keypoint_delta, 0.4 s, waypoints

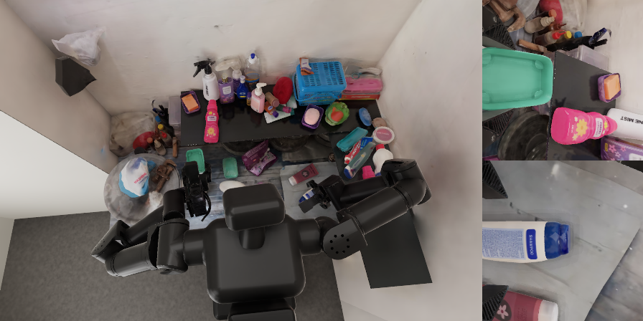R 354 1324 287, 4 98 18, -53 -14 84, 99. L -212 1079 366, -18 61 77, 98 3 20, 72. Camera 1391, -2 94 34, 100 2 0

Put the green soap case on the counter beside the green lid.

R500500500497499504502500496 L524581543430500489516508487
